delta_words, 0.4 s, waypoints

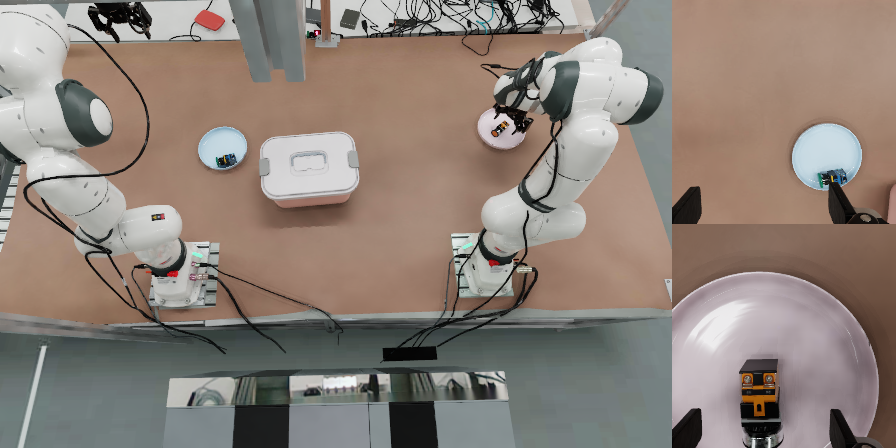R 654 1209 831, 0 100 1, 63 0 -78, 89. L -594 840 875, 3 100 -5, 99 -3 11, 89. Camera 1259, 0 94 33, 100 0 0

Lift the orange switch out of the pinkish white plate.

R down 23 away 8 tipnear 1 ccw 1
